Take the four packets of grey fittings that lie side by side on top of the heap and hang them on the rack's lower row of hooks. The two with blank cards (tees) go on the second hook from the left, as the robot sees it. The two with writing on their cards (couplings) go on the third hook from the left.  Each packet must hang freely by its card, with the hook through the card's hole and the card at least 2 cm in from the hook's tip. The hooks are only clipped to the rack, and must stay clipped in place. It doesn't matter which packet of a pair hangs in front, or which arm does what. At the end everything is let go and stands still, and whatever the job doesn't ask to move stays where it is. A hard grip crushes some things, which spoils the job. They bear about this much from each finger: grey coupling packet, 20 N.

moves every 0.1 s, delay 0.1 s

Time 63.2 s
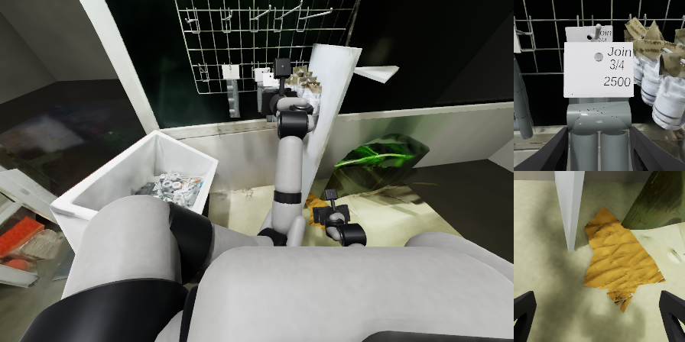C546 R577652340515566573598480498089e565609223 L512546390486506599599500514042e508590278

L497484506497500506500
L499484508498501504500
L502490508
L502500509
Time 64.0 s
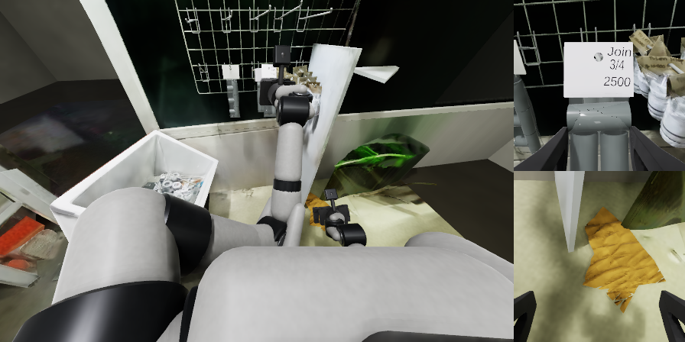C546 R577652340515566573598480498089e565609223 L510541394484507599599505515042e508587283

L502504505
L502505503
L502504502
L503503501
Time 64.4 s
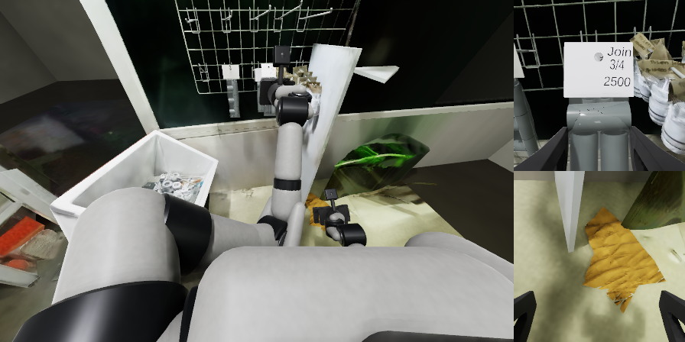C546 R577652340515566573598480498089e565609223 L510541395484506599599505515042e509586283

L503503501
L502503501
L502503501
L501502500
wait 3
L501503503500500499500
L501505505501500498500
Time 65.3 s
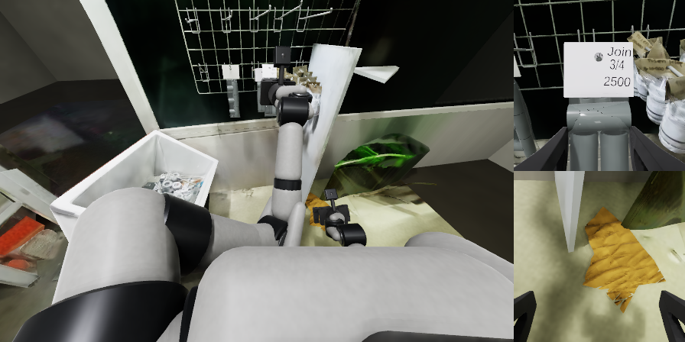C546 R577652340515566573598480498089e565609223 L511541395485506599599504515042e509586283

L500504505
L499505504
L499503503501499499500
L499502503
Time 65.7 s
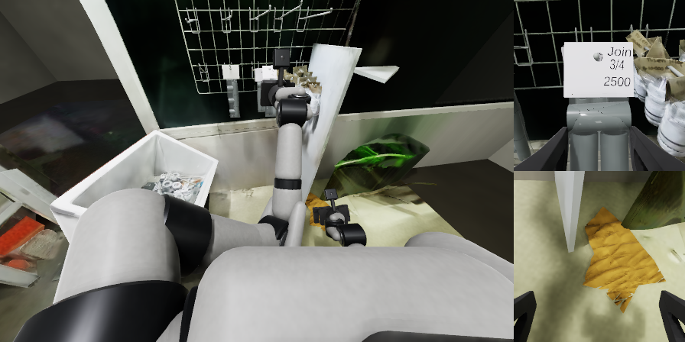C546 R577652340515566573598480498089e565609223 L511542397486505599599502514042e509586283

L498503502501499499500
L498503502
L499502501
L499502501
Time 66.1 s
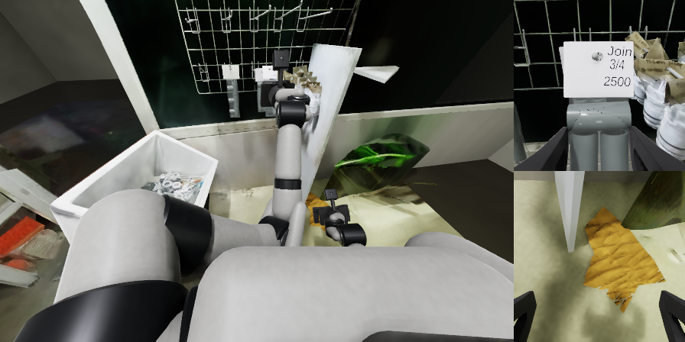C546 R577652340515566573598480498089e565609223 L511543398486504599599501514042e510586283

hold
L498501500
L498501499
L498501499
hold
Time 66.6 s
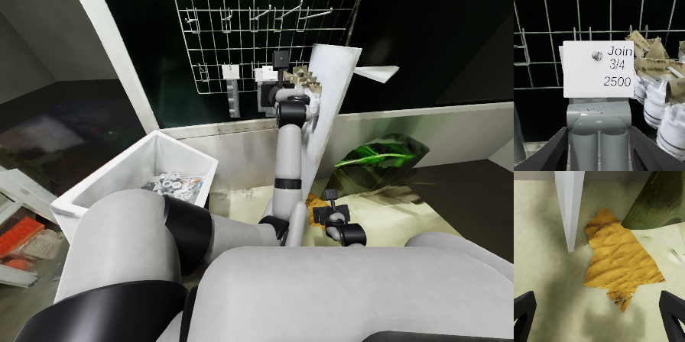C546 R577652340515566573598480498089e565609223 L511543398486504599599501514042e510586283

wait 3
L499501501
L499501501500500499500
L499502502
L500502503501500499500
L499502502
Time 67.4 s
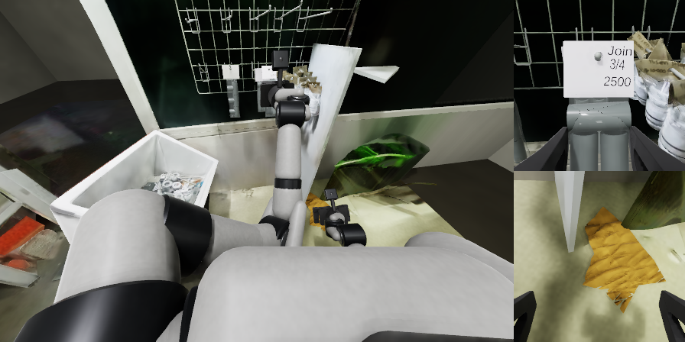C546 R577652340515566573598480498089e565609223 L511543399485504599599500515042e510586283

L499503501
L499502500
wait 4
L500499498494500499500
L500496495489500498500
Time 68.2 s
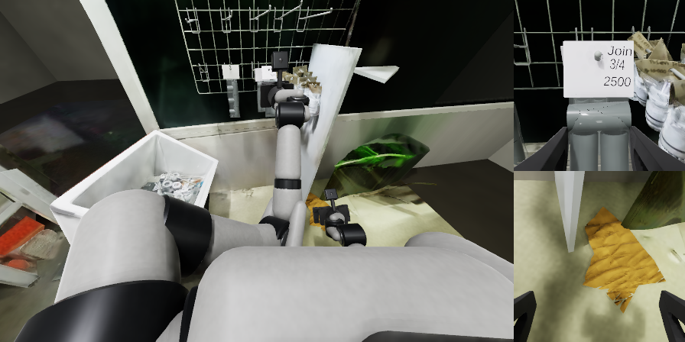C546 R577652340515566573598480498089e565609223 L511544399485505599599500515042e510585283

L500494495488501498500
L499495497490501499500
L500497500494502500500
L499499502498503500500
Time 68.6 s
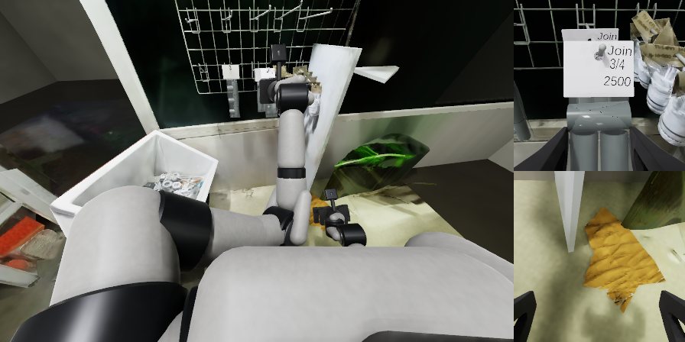C546 R577652340515566573598480498089e565609223 L510544397486520597599499515042e512581286

L498502503498503501500e490503507
L498501502499503501500e489503507
L499499502
L499500502499502501500
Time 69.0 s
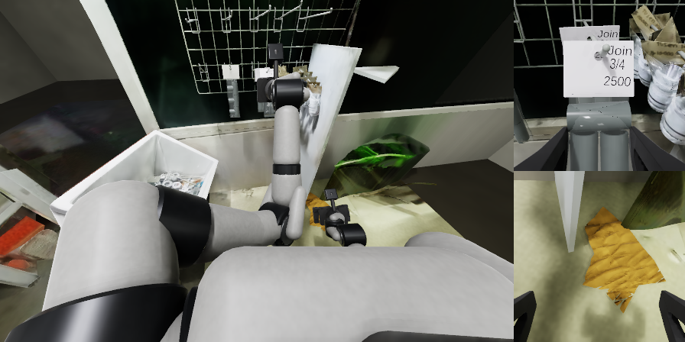C546 R577652340515566573598480498089e565609223 L509544399489523597599500512042e510581288

L500501504502503501500
L500502506506503502500
L499505509511504502500
L498509512513505502500
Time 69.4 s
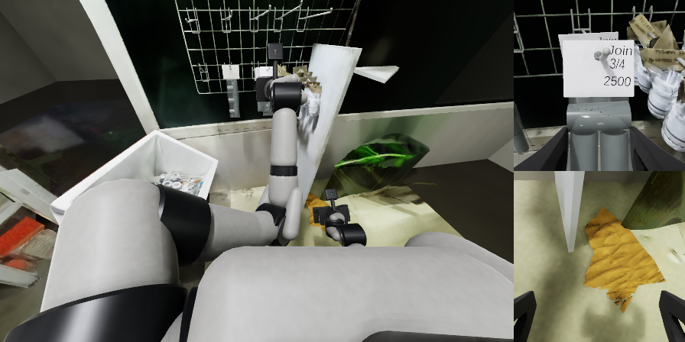C546 R577652340515566573598480498089e565609223 L509543400491516598600501509042e507583288

L497512513514505502500
L499511514514505502500e481518494
L500510513513505502500e481514497
L499508511512503503500
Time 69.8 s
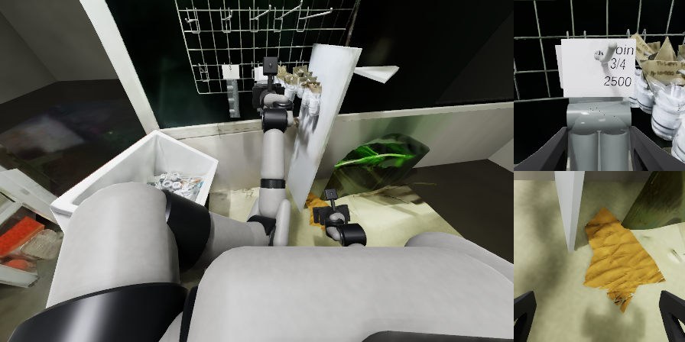C546 R577652340515566573598480498089e565609223 L508547406497496600600501503042e502589285

L500502508510503502500
L501503508506503501500
L501502508504504501500
L500501508504504502500
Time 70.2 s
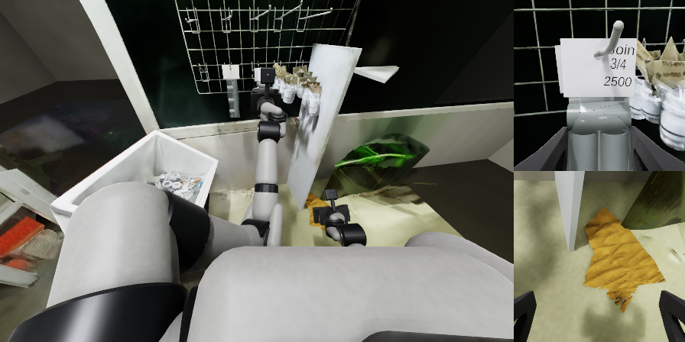C546 R577652340515566573598480498089e565609223 L506548409499484599600502501042e499592284

L500500507504504502500
L500500506503503501500
L501500504502502501514
L501500502501502501512e493501503
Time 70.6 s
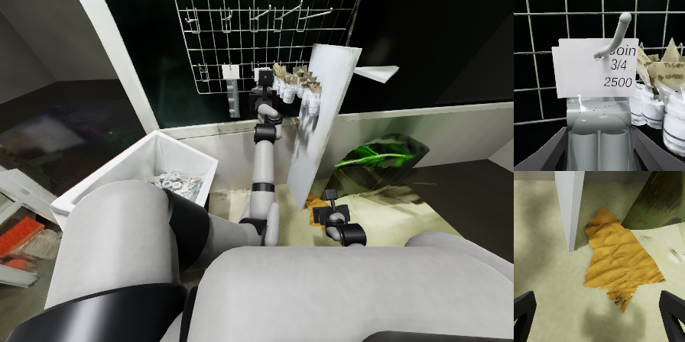C546 R577652340515566573598480498089e565609223 L506549411503479598600503498044e497592285

L502499501500502501508e494501503
L502499501
L501499501
hold
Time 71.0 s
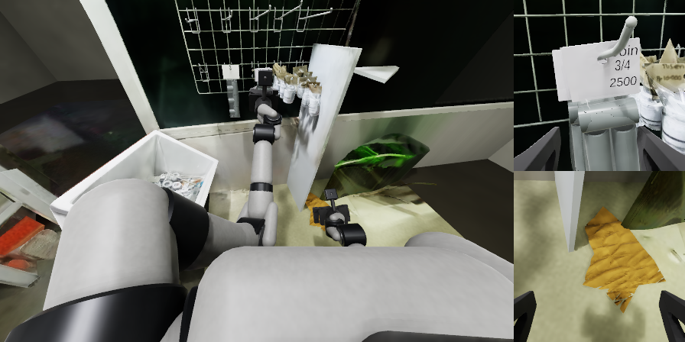C546 R577652340515566573598480498089e565609223 L506548412504478598600503496053e496592286

hold
hold
hold
hold
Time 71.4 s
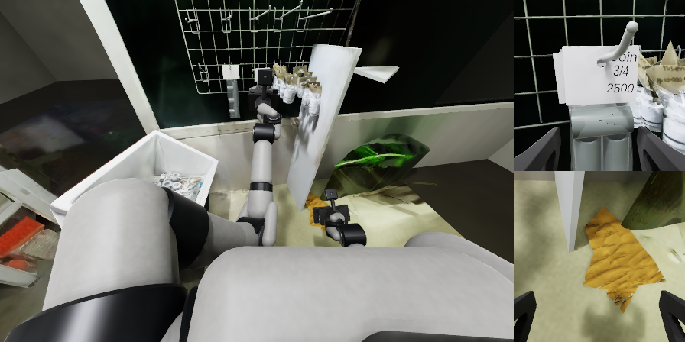C546 R577652340515566573598480498089e565609223 L506548412504478598600503496053e496592286

hold
hold
hold
hold
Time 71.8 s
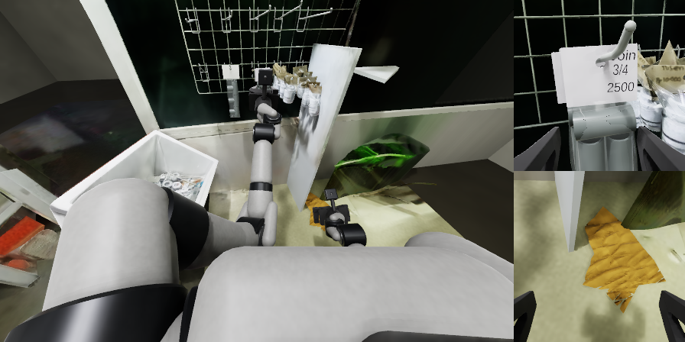C546 R577652340515566573598480498089e565609223 L506548412505478598600503496053e496592286

hold
hold
L499504486
L497507473499499500500
L487516471492498504500
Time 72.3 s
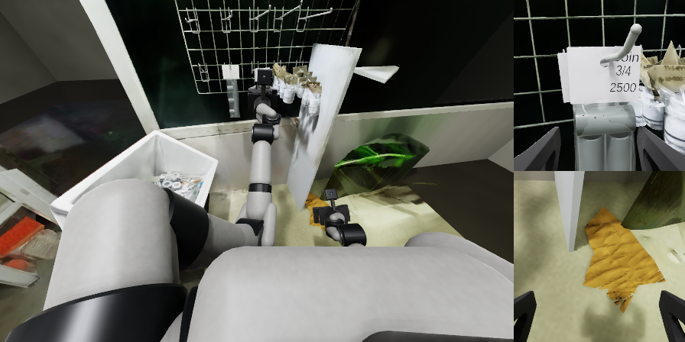C546 R577652340515566573598480498089e565609223 L505547409504478597600503496053e495593285

L475527478485496508500
L465526482484495509500
L463527483484496509500
L458529483483495509500
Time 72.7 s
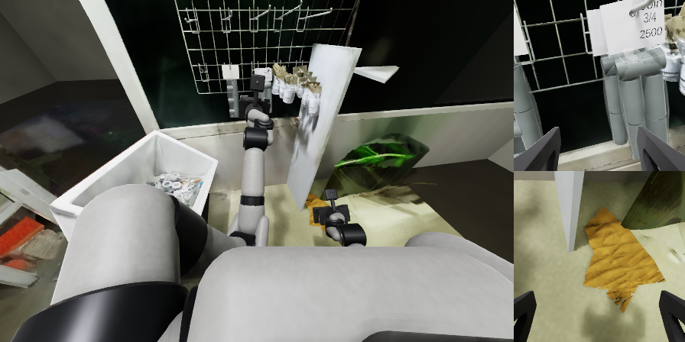C546 R577652340515566573598480498089e565609223 L496556400502498600599513499053e489598279

L452529483483494509500
L452528483484494508500
L452525483486494507500
L451527483486494507500
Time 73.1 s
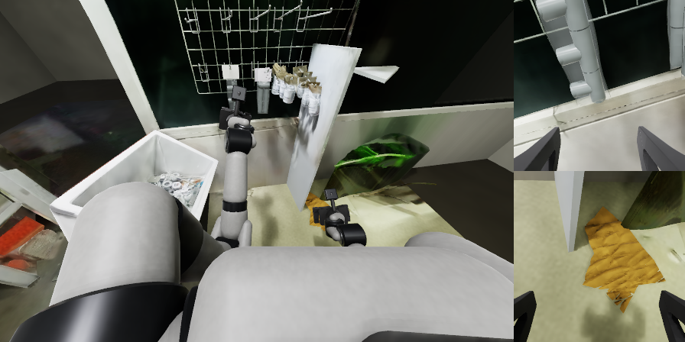C546 R577652340515566573598480498089e565609223 L477569393493523597597524501053e479601277

L451527482486494506500
L451526482486494506500
L451526482487495505500
L451526482487495505500
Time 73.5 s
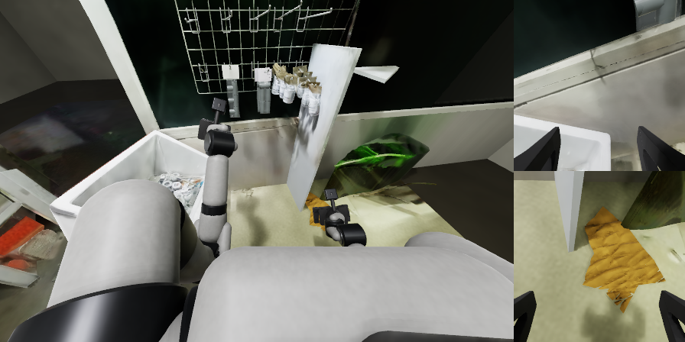C546 R577652340515566573598480498089e565609223 L457581386483542589595532503053e466602275

L451527482487494504500
L453528482488495503500
L452528482488495503500
L453532481487495502500
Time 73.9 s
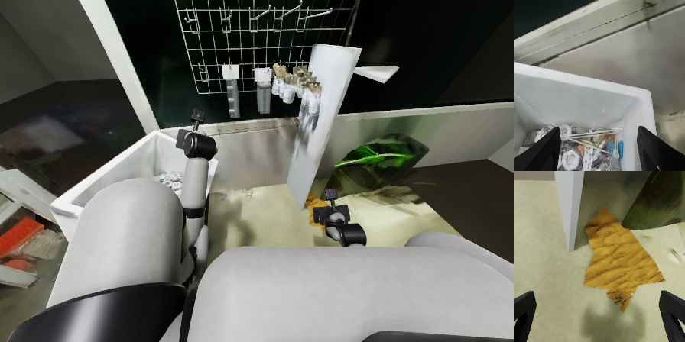C546 R577652340515566573598480498089e565609223 L436590379473555579593538505053e454600272

L454534481487495502500
L453535480487496502500
L453536480487496501500
L452535479487495501500
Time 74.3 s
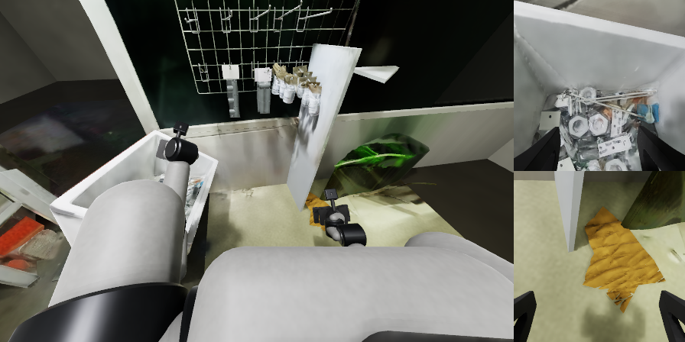C546 R577652340515566573598480498089e565609223 L416601373466567567591541505053e443598268

L454535480488496501500
L455535481489496500500e491498493
L454536481489497500500e493499495
L455537482490497500500
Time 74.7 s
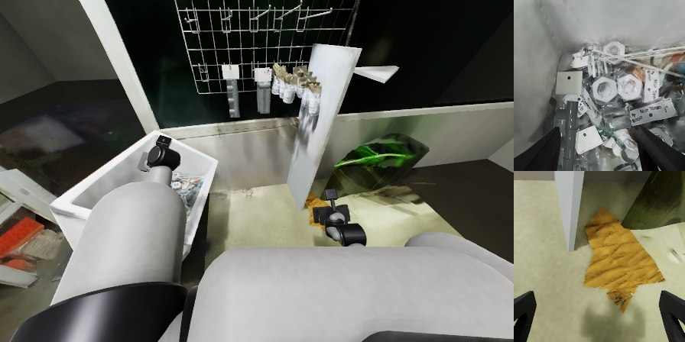C546 R577652340515566573598480498089e565609223 L397614365463576553591541504053e437595266

L455537483490497500500
L466533488492498500500
L475528494495499499500
L488512502
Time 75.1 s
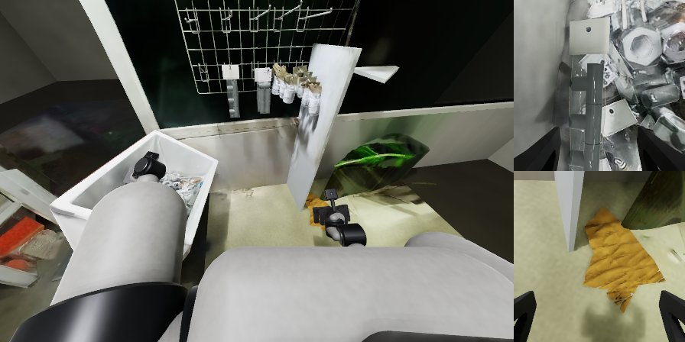C546 R577652340515566573598480498089e565609223 L380629358461583540591542503053e435594265

L496502502
L501499503
L501500503
L501501502
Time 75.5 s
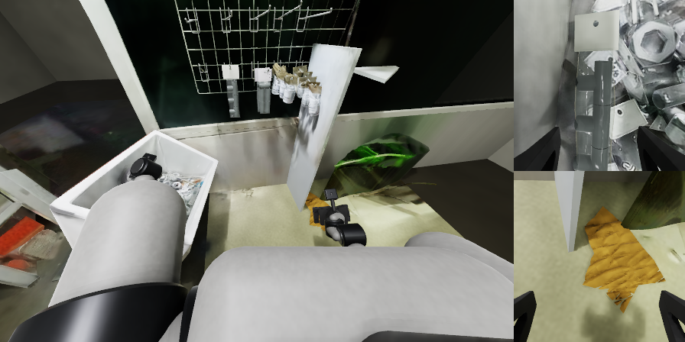C546 R577652340515566573598480498089e565609223 L377631358461583539591541503053e435593266

L501501502
L501501501
L501502501
L501502501
